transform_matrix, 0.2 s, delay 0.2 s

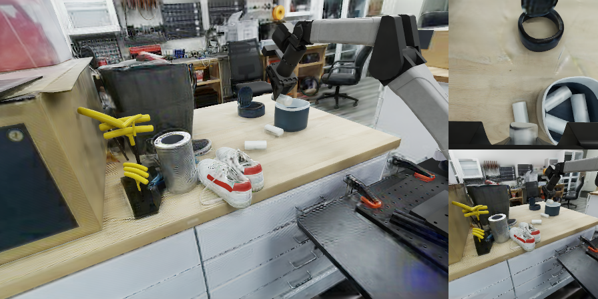R 571 60 159, 61 1 -79, 1 -100 0, 26. Camera -95 582 404, 81 -34 -48, -42 -90 -8
matrix: 0.790 0.012 0.613 0.571 0.010 -1.000 0.007 0.060 0.613 0.000 -0.790 0.159; gripper: 0.026

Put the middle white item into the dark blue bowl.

matrix: 0.762 0.000 0.647 0.589 0.001 -1.000 0.000 0.032 0.647 0.001 -0.762 0.167; gripper: 0.000
